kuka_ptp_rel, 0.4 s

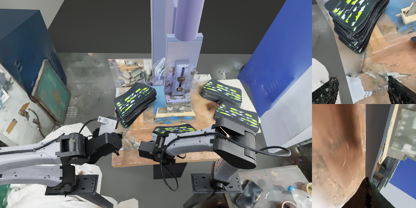R joints 74 93 48 -56 55 -1, 193 -145 78, 75 -35 -56, 60 0 80, 1. L joints -75 55 40 -44 -41 -47, 168 122 149, 73 -20 -65, -28 -96 -1, 58. Camera -176 -43 853, 57 -1 -82, -1 -100 0

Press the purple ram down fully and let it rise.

R: PTP_REL {A1 -2.43, A2 -0.14, A3 -0.76, A4 4.65, A5 0.27, A6 -4.51}
R: GRIP(0.0)
L: GRIP(57.5)
